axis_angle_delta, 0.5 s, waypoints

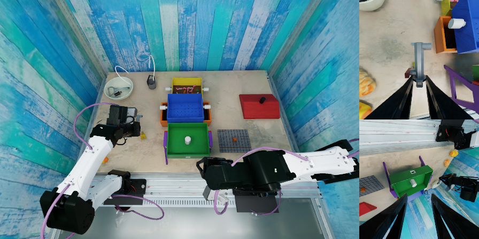R 42 -49 262, 38 49 -78, -9 86 50, 42. L 252 252 138, 51 -16 -85, -6 -99 15, 24. Camera -108 22 852, 49 3 -87, 1 -100 -2

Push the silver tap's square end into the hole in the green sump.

right position: 0.5 1.2 0.5; rotation: 0.96 -0.08 -0.28 5.2; gripper: 4.2
left position: -2.1 -4.5 3.1; rotation: -0.04 -0.46 -0.88 28.5; gripper: 0.0
